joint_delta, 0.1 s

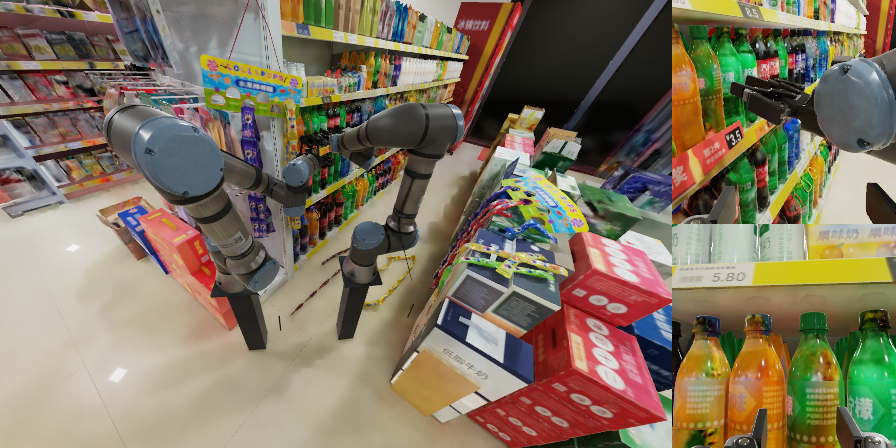R joints -79 -92 -114 -134 230 -167, 575 -104 995, 60 76 26, 79 -62 1, 50. L joints -133 -76 -143 27 113 -5, 317 -91 974, 92 -34 -20, -35 -94 0, 88. Camera -576 3 1346, 75 -17 -63, -14 -99 9

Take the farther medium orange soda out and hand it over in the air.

R497492482533491510501 L490539518441515496500
